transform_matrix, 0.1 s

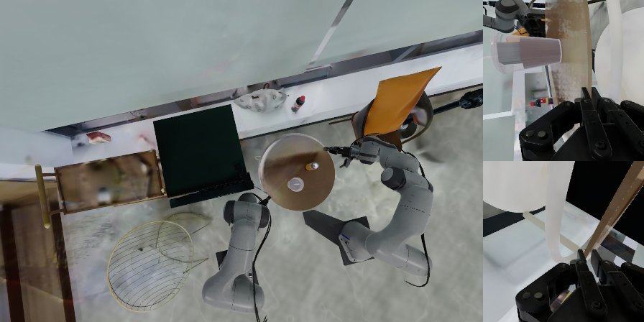R 531 -449 518, 42 80 -43, -24 56 79, 15. L 281 46 522, 47 -85 -25, -10 23 -97, 9. Camera 441 215 2034, 9 -2 -100, -23 -97 0
right matrix: -0.876 -0.238 0.419 0.531 0.230 0.558 0.797 -0.449 -0.424 0.795 -0.434 0.518; gripper: 0.015
left matrix: -0.879 -0.105 0.466 0.281 -0.477 0.229 -0.848 0.046 -0.018 -0.968 -0.251 0.522; gripper: 0.009

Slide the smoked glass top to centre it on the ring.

right matrix: -0.876 -0.236 0.421 0.527 0.240 0.546 0.803 -0.445 -0.419 0.804 -0.421 0.515; gripper: 0.000
left matrix: -0.870 -0.102 0.482 0.298 -0.492 0.237 -0.838 0.047 -0.028 -0.966 -0.256 0.507; gripper: 0.000
